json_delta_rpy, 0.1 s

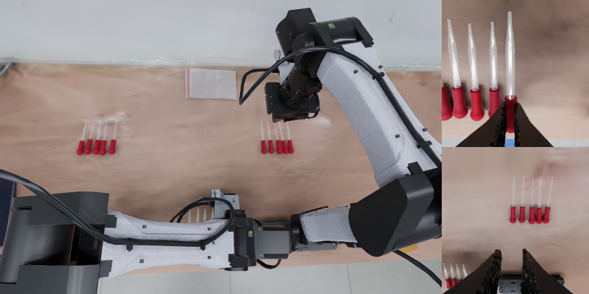R 255 -163 163, -1 0 -100, 1 -100 0, 22. L 2 -32 33, 5 1 -100, -2 -100 -1, 9. Camera -5 29 717, 32 -9 -94, -4 -100 9

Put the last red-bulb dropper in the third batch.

{"left": {"position": {"x": 0.1, "y": -0.3, "z": -3.4}, "rotation": {"roll": 0.0, "pitch": 0.1, "yaw": -0.1}, "grip": 0.03}}
